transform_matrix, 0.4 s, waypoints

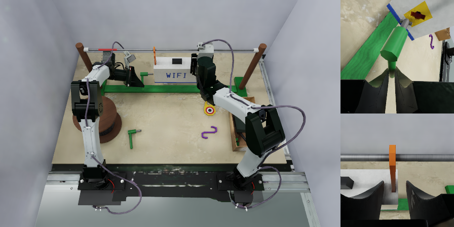R 496 -126 233, 99 -1 -17, 0 -100 1, 39. L 470 154 85, 14 -92 -37, -67 -36 65, 11. Camera -171 11 957, 48 -1 -88, 0 -100 1
right matrix: 0.166 -0.003 0.986 0.496 0.014 -1.000 -0.005 -0.126 0.986 0.015 -0.166 0.233; gripper: 0.039
left matrix: 0.729 -0.671 0.140 0.470 -0.154 -0.360 -0.920 0.154 0.668 0.649 -0.365 0.085; gripper: 0.011

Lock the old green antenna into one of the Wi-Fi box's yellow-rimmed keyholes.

right matrix: 0.144 -0.002 0.990 0.500 -0.001 -1.000 -0.002 -0.125 0.990 -0.001 -0.144 0.246
left matrix: 0.712 -0.684 0.159 0.469 -0.161 -0.379 -0.911 0.155 0.684 0.623 -0.379 0.096; gripper: 0.000
